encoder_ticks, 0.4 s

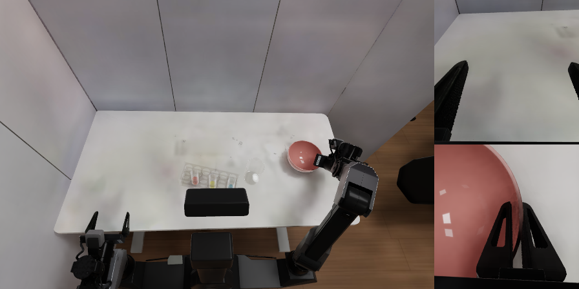R joints -28 108 -52 -8 20 -6, 387 -473 58, 68 2 -74, -18 -97 -19, 8. L joints -1 2 -1 -1 1 3, 126 332 146, 100 -1 -5, -1 -100 -4, 98. Camera -111 6 965, 53 -3 -84, -2 -100 3
1731,3281,1456,1961,2277,1981,8,2034,2067,2036,2036,2060,2077,98

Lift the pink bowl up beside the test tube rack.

1732,3270,1437,1986,2277,1983,0,2035,2093,2016,2045,2059,2077,93
